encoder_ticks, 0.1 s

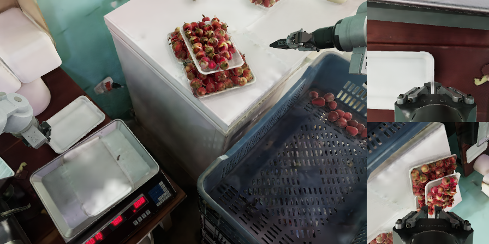R joints -130 -70 54 52 -33 38 38, 737 -142 371, 36 64 -68, -38 77 52, 13. L joints 155 30 -72 -66 10 -18 38, 507 559 32, 15 12 -98, -81 59 -5, 8. Camera 153 26 979, 46 7 -88, 14 -99 0
569,1251,2659,2644,1669,2475,2481,13,3817,2387,1230,1296,2164,1842,2477,8

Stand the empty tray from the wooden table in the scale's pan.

569,1251,2659,2644,1669,2475,2481,14,3788,2371,1230,1277,2168,1834,2499,5
